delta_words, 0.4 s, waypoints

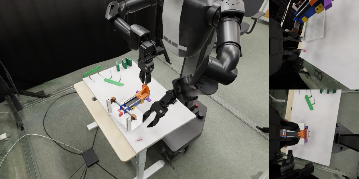R 65 747 824, -1 100 -2, 68 -1 -73, 20. L 68 881 607, -55 81 -21, 62 22 -76, 32. Camera 964, 0 70 72, 100 0 0

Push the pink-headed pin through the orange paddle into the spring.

R left 1 away 1 tipaway 0 open 1 L left 20 down 49 near 50 tipnear 8 cw 12 tipright 10 open 1
